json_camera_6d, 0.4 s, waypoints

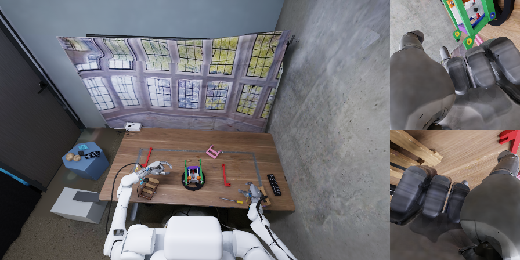R 354 428 1216, -35 30 89, -81 38 -45, 71, tips -63 -129 234, -59 -212 234, -23 -147 130, -4 -151 127, 16 -156 123. L -176 284 1163, 90 43 1, 22 -49 85, 37, tips -71 143 224, -69 188 224, -30 149 127, -9 149 125, 11 154 120. Camera 1293, 1 -65 -76
{"right": {"position": [0.354, 0.428, 1.216], "rotation": [0.472, 0.875, -0.105, -0.807, 0.381, -0.451], "gripper": 0.071, "thumb": [-0.063, -0.129, 0.234], "index": [-0.059, -0.212, 0.234], "middle": [-0.023, -0.147, 0.130], "ring": [-0.004, -0.151, 0.127], "little": [0.016, -0.156, 0.123]}, "left": {"position": [-0.176, 0.284, 1.163], "rotation": [-0.367, 0.762, 0.534, 0.222, -0.486, 0.845], "gripper": 0.037, "thumb": [-0.071, 0.143, 0.224], "index": [-0.069, 0.188, 0.224], "middle": [-0.030, 0.149, 0.127], "ring": [-0.009, 0.149, 0.125], "little": [0.011, 0.154, 0.120]}}

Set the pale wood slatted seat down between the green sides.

{"right": {"position": [0.412, 0.459, 1.198], "rotation": [0.320, 0.935, -0.150, -0.917, 0.267, -0.295], "gripper": 0.073, "thumb": [-0.063, -0.130, 0.234], "index": [-0.059, -0.211, 0.234], "middle": [-0.023, -0.147, 0.130], "ring": [-0.004, -0.151, 0.127], "little": [0.016, -0.156, 0.123]}, "left": {"position": [-0.176, 0.283, 1.163], "rotation": [-0.367, 0.762, 0.533, 0.223, -0.485, 0.846], "gripper": 0.040, "thumb": [-0.071, 0.143, 0.224], "index": [-0.069, 0.188, 0.224], "middle": [-0.030, 0.149, 0.127], "ring": [-0.009, 0.149, 0.125], "little": [0.011, 0.154, 0.120]}}
